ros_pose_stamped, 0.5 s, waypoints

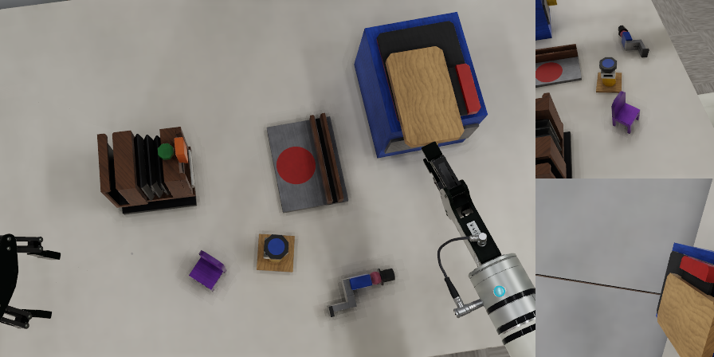R 359 -205 162, 96 22 -17, -11 -25 -96, 33. L 282 264 172, -14 -59 -79, -98 22 1, 60. Camera 168 24 921, 26 -4 -97, -14 -99 0
right_pose: {position: {x: 0.3594, y: -0.2047, z: 0.1621}, orientation: {x: -0.647, y: 0.406, z: -0.454, w: 0.459}}
right_gripper: {position: 0.0333}
left_pose: {position: {x: 0.2823, y: 0.2640, z: 0.1716}, orientation: {x: 0.593, y: -0.738, z: 0.200, w: 0.253}}
left_gripper: {position: 0.0596}

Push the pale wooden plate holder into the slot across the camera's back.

right_pose: {position: {x: 0.3411, y: -0.2184, z: 0.1270}, orientation: {x: -0.538, y: 0.461, z: -0.457, w: 0.537}}
right_gripper: {position: 0.0323}
left_pose: {position: {x: 0.2824, y: 0.2639, z: 0.1718}, orientation: {x: 0.593, y: -0.738, z: 0.200, w: 0.253}}
